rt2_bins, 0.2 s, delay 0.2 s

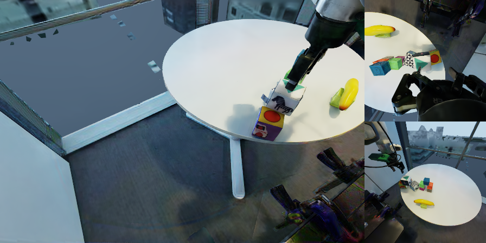R 455 -30 219, 4 0 -100, -23 97 -1, 88. Camera 275 413 539, 56 -27 -78, -50 -86 -6

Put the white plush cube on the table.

0 130 123 122 128 129 133 0
